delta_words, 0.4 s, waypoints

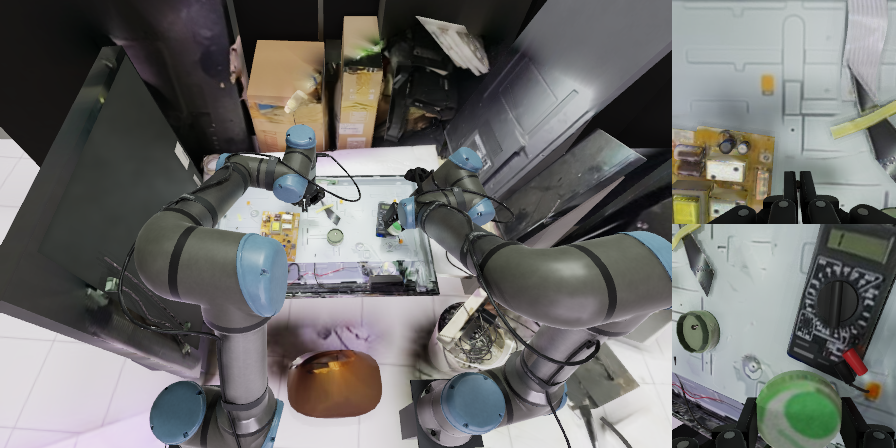R 201 962 596, -46 88 -8, 87 47 14, 54. L -76 980 673, 0 100 1, 100 0 6, 6. Camera 1106, 2 85 53, 100 -2 0

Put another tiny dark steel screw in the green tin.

R away 1 tipaway 0 close 40 L right 86 down 18 near 70 cw 6 close 5
